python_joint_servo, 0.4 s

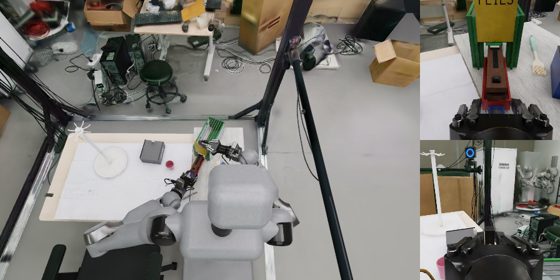R joints -48 69 5 107 18 -25 -38, 482 108 227, 40 90 -17, 91 -40 0, 17. L joints 76 -28 10 -125 -48 11 -29, 374 152 26, 75 -32 -58, -39 -92 0, 48. Camera -105 30 1365, 47 1 -88, 1 -100 -1
right.servo_j([-0.841, 1.205, 0.084, 1.865, 0.317, -0.443, -0.661])
right.gripper.move(0.017)
left.servo_j([1.322, -0.497, 0.169, -2.188, -0.846, 0.191, -0.502])
left.gripper.move(0.048)

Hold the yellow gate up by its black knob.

right.gripper.move(0.005)
left.servo_j([1.289, -0.528, 0.173, -2.171, -0.851, 0.223, -0.492])
left.gripper.move(0.036)
